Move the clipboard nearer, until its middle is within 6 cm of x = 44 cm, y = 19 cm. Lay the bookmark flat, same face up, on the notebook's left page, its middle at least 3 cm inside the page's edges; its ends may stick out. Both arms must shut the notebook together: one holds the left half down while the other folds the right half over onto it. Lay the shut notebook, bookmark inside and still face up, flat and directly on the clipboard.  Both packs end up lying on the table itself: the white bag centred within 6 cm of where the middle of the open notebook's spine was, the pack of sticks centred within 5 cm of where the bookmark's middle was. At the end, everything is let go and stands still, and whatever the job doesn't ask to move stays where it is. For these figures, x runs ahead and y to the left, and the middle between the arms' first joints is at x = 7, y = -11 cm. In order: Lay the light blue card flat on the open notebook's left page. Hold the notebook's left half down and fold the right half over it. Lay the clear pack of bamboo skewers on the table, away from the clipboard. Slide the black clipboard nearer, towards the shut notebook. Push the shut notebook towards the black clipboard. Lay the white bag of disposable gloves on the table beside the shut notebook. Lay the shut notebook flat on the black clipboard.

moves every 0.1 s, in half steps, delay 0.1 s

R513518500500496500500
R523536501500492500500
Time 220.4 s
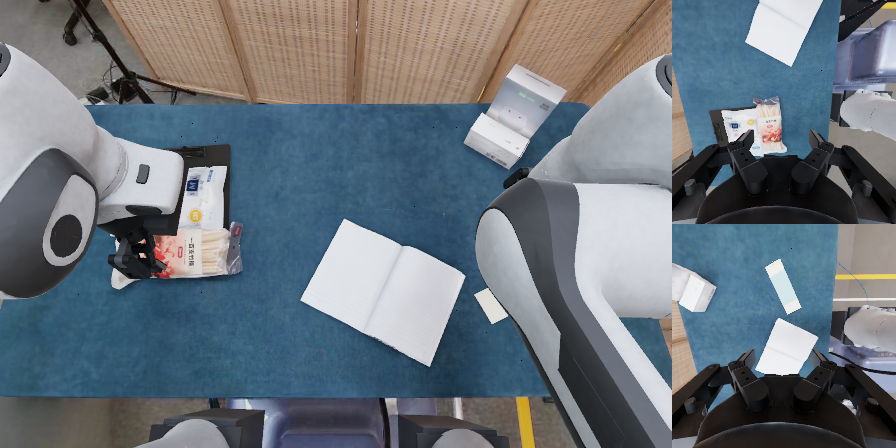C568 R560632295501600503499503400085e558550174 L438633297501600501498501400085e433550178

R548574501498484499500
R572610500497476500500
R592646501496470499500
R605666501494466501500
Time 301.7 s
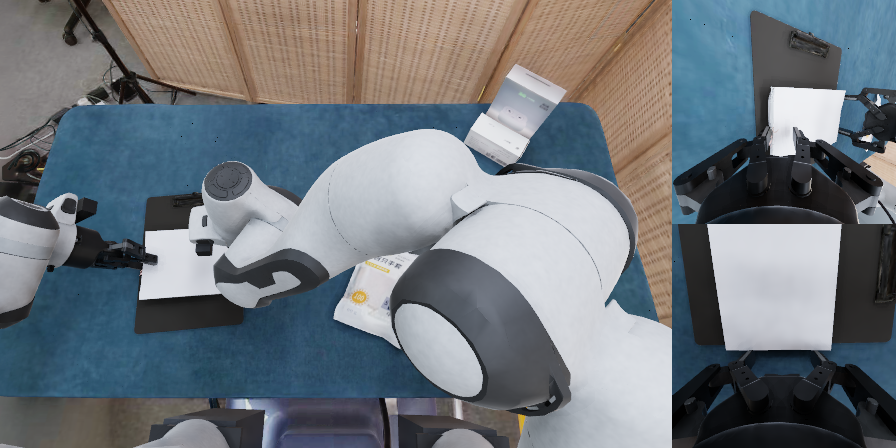C568 R451707313488599497491502600085e534571268 L400700306551586504586449509035e418552251

R481498505502496504500 L502516517
R483496504502496504500 L499512517503500503540
R483496504502496504500 L497510516503500503540
R487496503502496504500 L494506516503500503540
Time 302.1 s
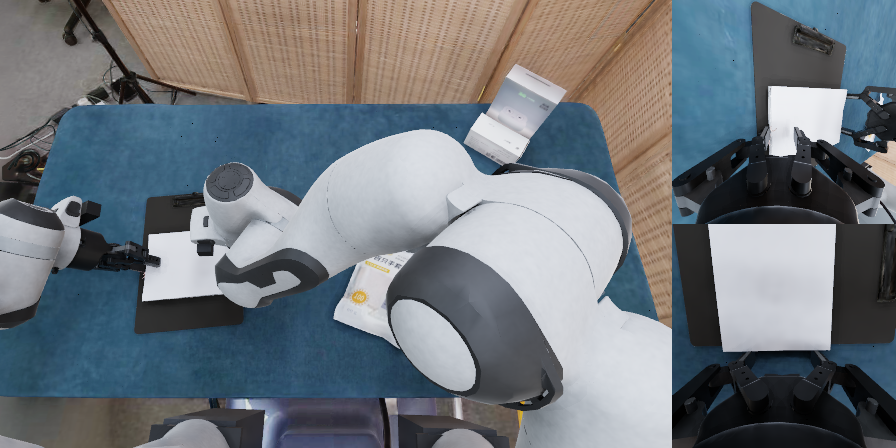C568 R450707313487599498491501600085e534571269 L400702306551586504585449509043e417553253

R495494503 L487502515505500504538
R500492503 L482500516505500504529
R504494501 L474500515505500504520
R504494501 L474500515505500504511
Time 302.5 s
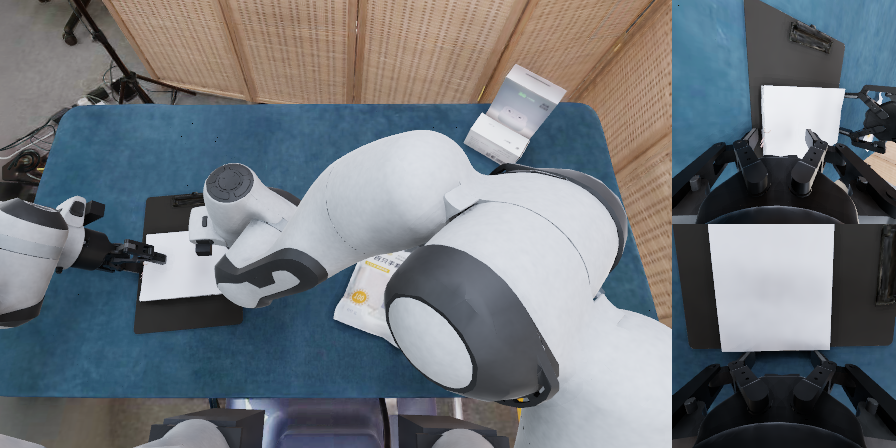C568 R449708313486599498491501600085e533572269 L401702306552585504585448509078e418553253

R504494501 L474500515505500504500
R504494501 L477500515
R504494501 L480500515
R504494501 L484500513
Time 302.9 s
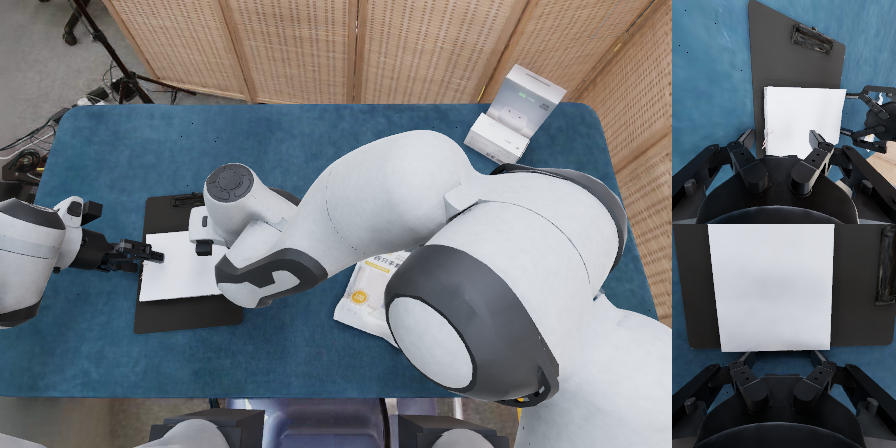C568 R449708313486599498491501600085e533572269 L400702307551586504585448508085e417554253

R504494501 L490502510
R504494501 L493502505
R504494501
R506494499
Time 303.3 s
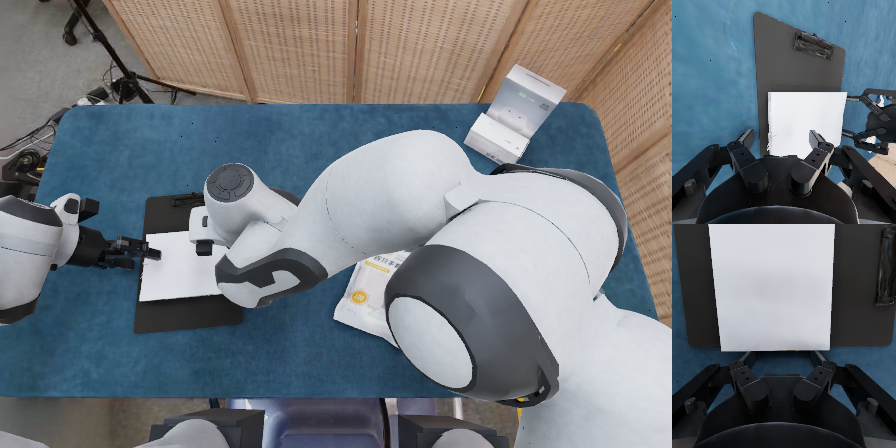C568 R449708314486599498490501600085e533572269 L398702308551586505586449508085e417554254

R506494499
R504494498
R504494498
R503494497
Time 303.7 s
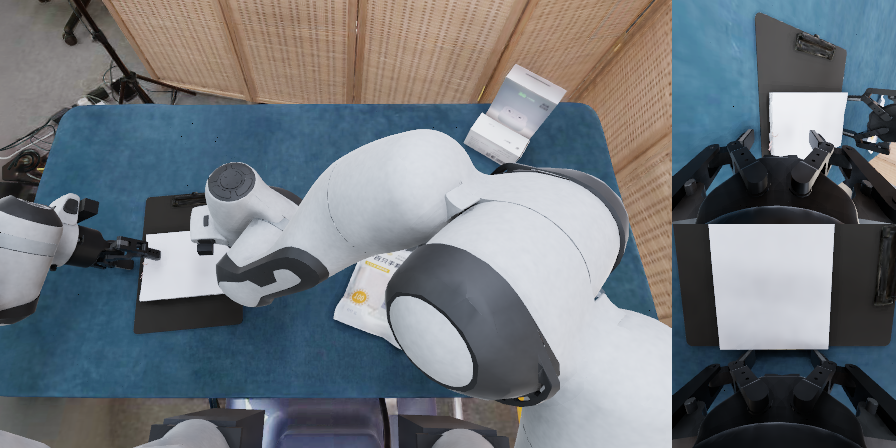C568 R449708314486599498489500599085e534572269 L398702308551586505586449508085e417554254

R501494496
R501494496
R501494496
R501496496
R501496496
hold
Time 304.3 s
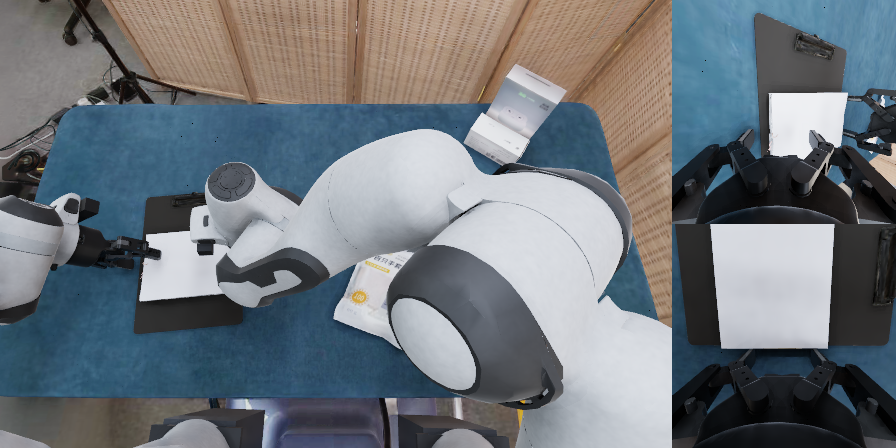C568 R450707314486599498489500599085e534571269 L398702309550586505586449508085e417554254

hold
hold
hold
R506486499 L497484497
R510470500 L490468497
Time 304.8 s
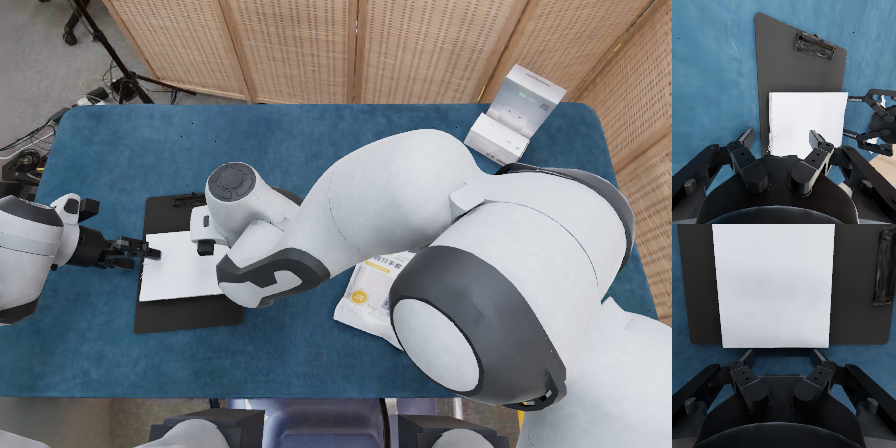C568 R450707314486599498489500599085e535571269 L398702308550586505586449508085e417554254

R517434501 L484432497
R524406502 L483398496
R543382502 L471366491
R558368502501496496500 L463348488
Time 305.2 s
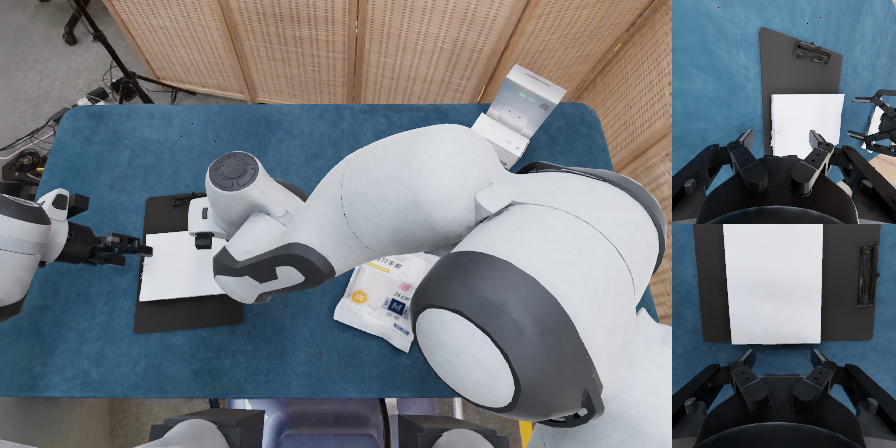C568 R451696315483599498490501600085e539565264 L394694309549587506587451507085e418551248

R562386500502496494500 L463364485
R559408497501498493500 L466386485
R542448493501498493500 L480428483494500498500
R525476492 L490460484491500498500
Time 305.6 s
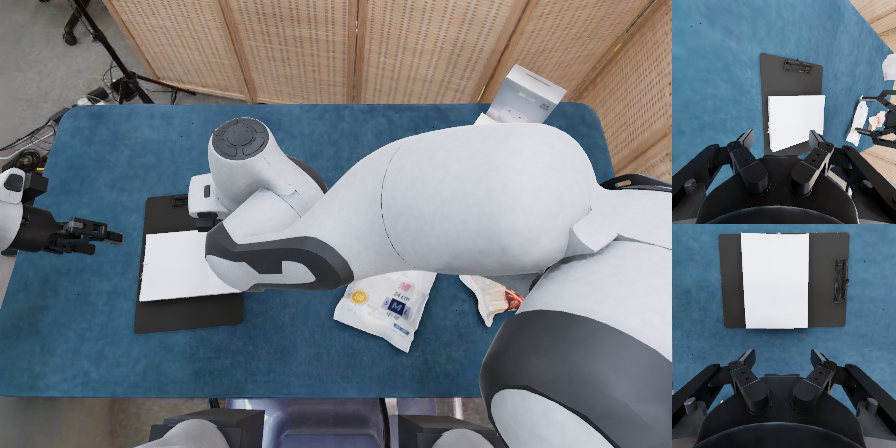C568 R458680316484599499490500600085e545556256 L389677309549587509587450506085e419546237

R512494492 L497482482491500498500
R506502492 L498488483490500497500
R504502495 L498490483491502498500
L498490483491502498500
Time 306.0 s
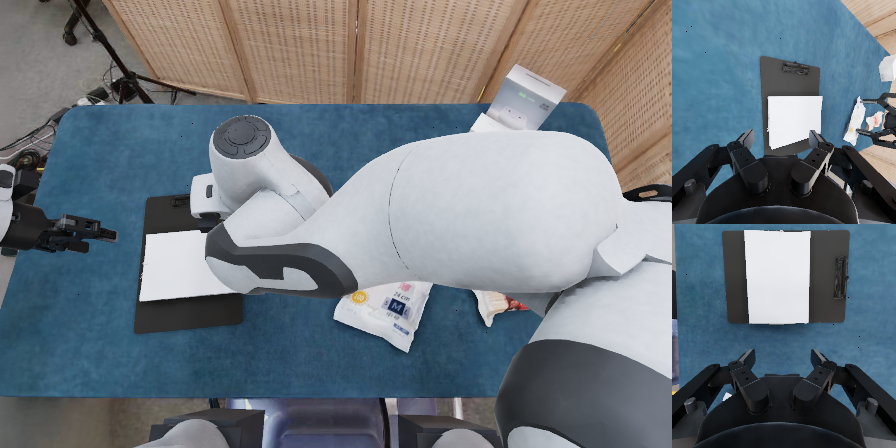C568 R459679315486599499490499599085e545555253 L389676309549587509586450507085e420546235

L496490489494500498500
L497488495
R499496502 L498490499
R497496503 L500494500
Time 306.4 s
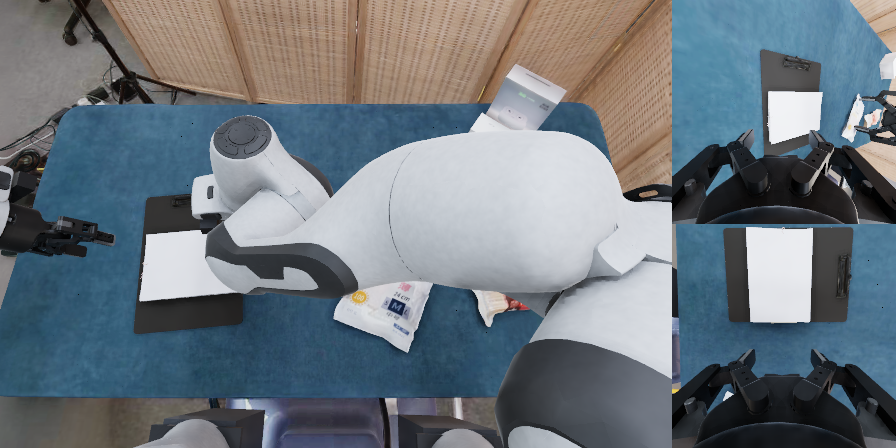C568 R460680314486599498489500599085e545555253 L388675307550586506586449508085e419546235

R497496503
R497496503
R497498503
hold
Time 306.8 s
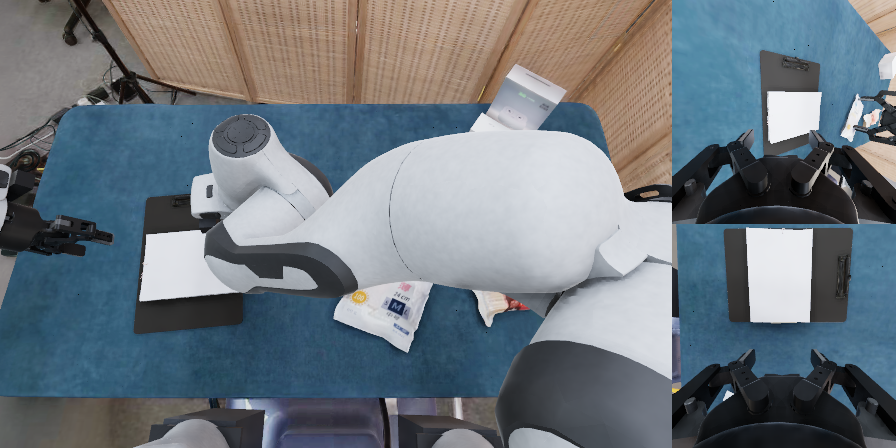C568 R460679314486599498489500599085e545555253 L388675307550586506586449508085e420545235

hold
hold
hold
hold
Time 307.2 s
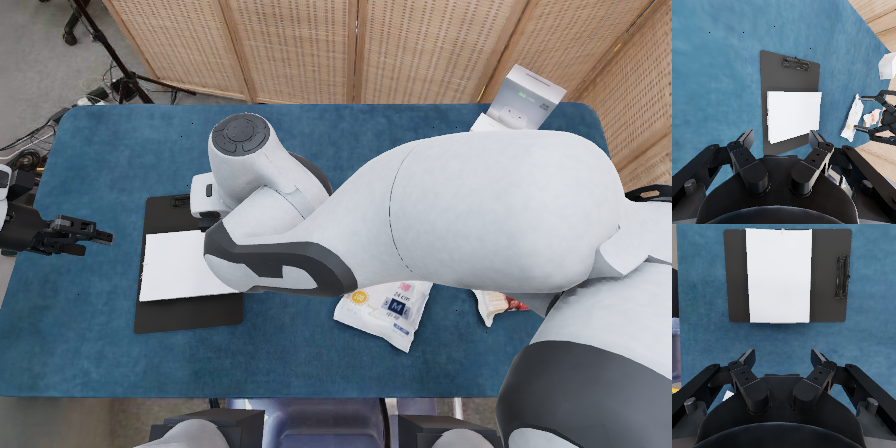C568 R460679315486599498489500599085e545555253 L388675307550586506586449508085e420545235

hold
hold
hold
hold
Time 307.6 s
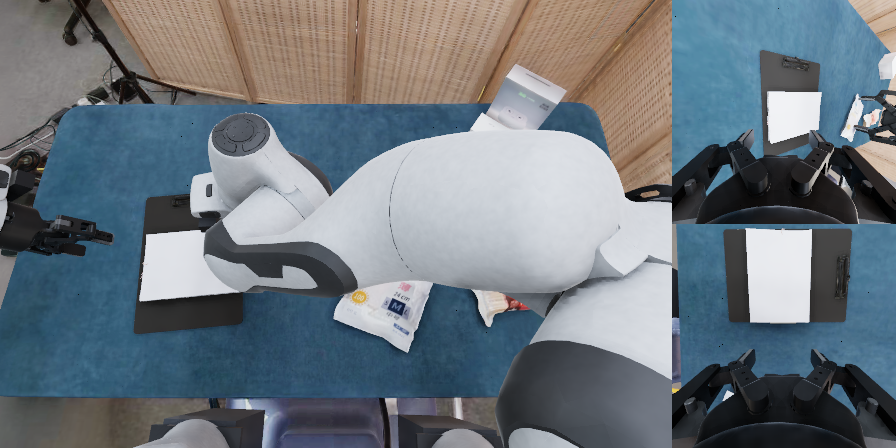C568 R460679315486599498489500599085e545555253 L388675307550586506586449508085e419545235

hold
hold
hold
hold
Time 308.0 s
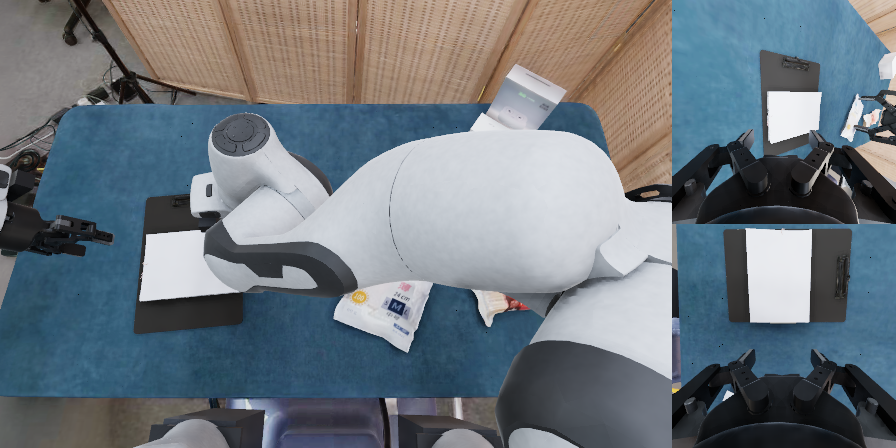C568 R460679315486599498489500599085e545555253 L388675307550586506586449508085e419545235

done
